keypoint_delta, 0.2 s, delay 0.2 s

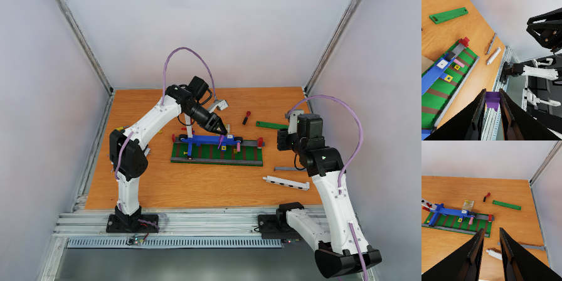R 264 658 433, -8 64 76, 100 0 10, 24. L 46 695 465, 76 60 -24, 31 -67 -68, 21. Camera 944, 0 85 52, 100 0 0

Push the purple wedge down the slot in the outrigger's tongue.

R498508504487501495496502500 L454446504505505525516483518
